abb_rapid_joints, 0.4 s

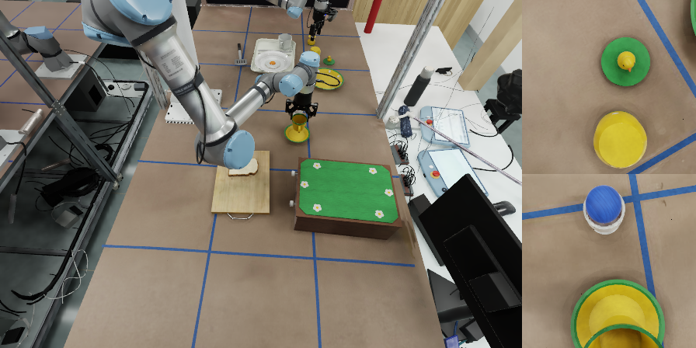R joints 42 -50 88 -92 118 -23, 541 -187 114, 1 1 -100, 99 -17 0, 74. L joints -67 -117 -73 -104 -131 -3, 664 533 120, 0 0 -100, -51 -86 0, 87. Camera 400 -1124 1003, -2 57 -82, 100 5 0
T_ROB_R: MoveAbsJ [42.4,-50.5,87.8,-91.5,118.3,-23.3], vmax, fine, tool0;
T_ROB_R: g_MoveTo 73.9;
T_ROB_L: MoveAbsJ [-66.6,-116.6,-72.9,-103.5,-130.6,-2.8], vmax, fine, tool0;
T_ROB_L: g_MoveTo 87.3;

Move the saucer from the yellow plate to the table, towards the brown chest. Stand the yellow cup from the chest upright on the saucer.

T_ROB_R: MoveAbsJ [40.9,-51.1,83.6,-86.2,117.4,-21.9], vmax, fine, tool0;
T_ROB_R: g_MoveTo 34.1;
T_ROB_L: g_MoveTo 87.6;
